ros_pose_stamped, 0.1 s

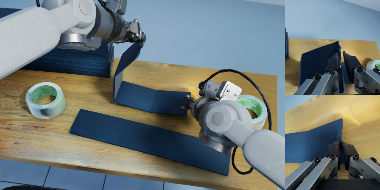R 744 14 37, 66 27 -70, -4 -92 -39, 8. L 779 155 225, 64 -32 -70, -3 -92 40, 9. Camera 104 17 806, 64 13 -76, 20 -98 0
right_pose: {position: {x: 0.7445, y: 0.0141, z: 0.0373}, orientation: {x: -0.919, y: 0.088, z: -0.339, w: 0.180}}
right_gripper: {position: 0.0084}
left_pose: {position: {x: 0.7789, y: 0.1553, z: 0.2250}, orientation: {x: 0.920, y: 0.056, z: 0.333, w: 0.197}}
left_gripper: {position: 0.0088}

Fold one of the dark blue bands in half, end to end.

right_pose: {position: {x: 0.7441, y: 0.0228, z: 0.0264}, orientation: {x: -0.916, y: 0.092, z: -0.336, w: 0.201}}
right_gripper: {position: 0.0000}
left_pose: {position: {x: 0.7764, y: 0.1269, z: 0.1956}, orientation: {x: 0.918, y: 0.059, z: 0.328, w: 0.215}}
left_gripper: {position: 0.0000}
